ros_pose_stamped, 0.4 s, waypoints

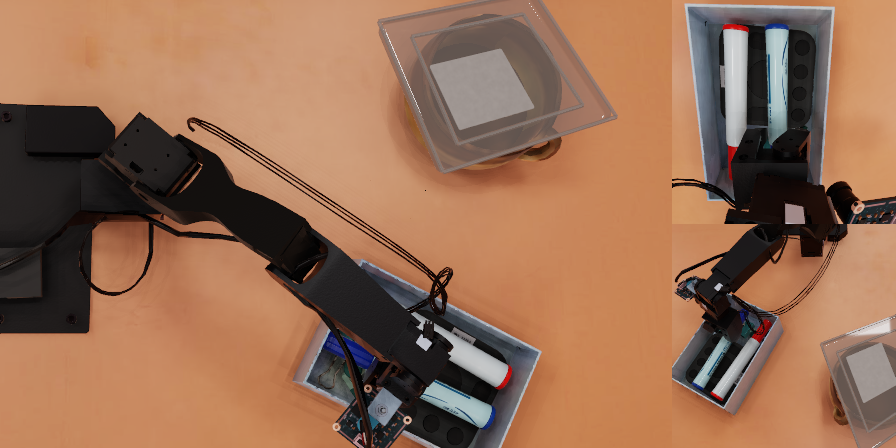R 149 -137 38, 5 -6 -100, -47 -88 3, 22. Camera -23 -113 704, 21 12 -97, 98 -5 20
pose: {position: {x: 0.1488, y: -0.1375, z: 0.0377}, orientation: {x: 0.969, y: -0.243, z: 0.033, w: 0.022}}
gripper: {position: 0.0221}

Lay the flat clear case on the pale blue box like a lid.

pose: {position: {x: 0.1631, y: -0.1012, z: 0.0783}, orientation: {x: 0.983, y: -0.054, z: 0.149, w: 0.090}}
gripper: {position: 0.0225}
